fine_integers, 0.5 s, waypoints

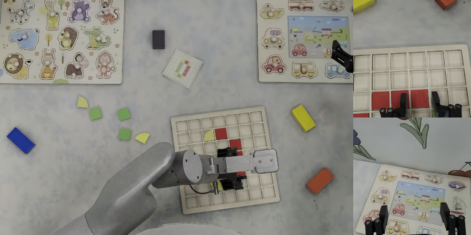R 463 -322 202, 80 23 -55, 27 -96 -1, 71. L 223 -117 36, 9 -56 -82, -99 -17 1, 33. Camera 146 19 1019, 19 1 -98, 4 -100 0
46294,-32153,20176,-26237,-3632,-14174,7060,22299,-11719,3573,20461,-17234,6361,3287

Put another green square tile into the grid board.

46294,-32153,20176,-26237,-3632,-14174,7060,30373,6140,5624,21757,-16056,6853,3318
